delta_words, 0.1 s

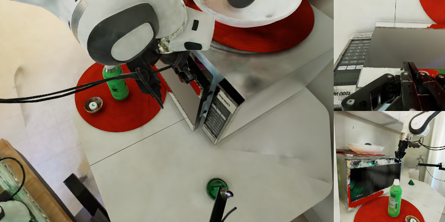R 37 465 341, 22 97 12, -49 0 87, 0. Camera 737, -1 89 46, 100 1 0

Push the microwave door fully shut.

R right 24 up 1 away 12 tipaway 1 ccw 2 tipright 1 close 1
